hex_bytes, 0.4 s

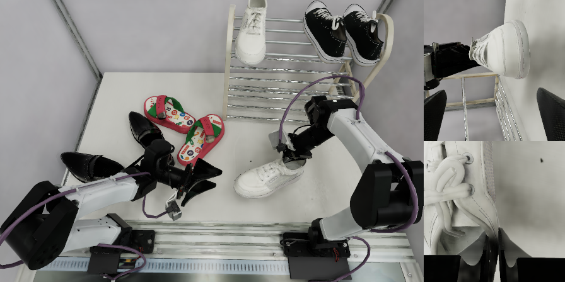R 235 725 359, -58 81 -12, -23 -3 97, 6. L 2 693 273, 94 15 -32, -18 98 -7, 84. Camera 861, 0 86 51, 100 1 0

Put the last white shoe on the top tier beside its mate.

7FA8158038108017DFFFF80080080080080080005B
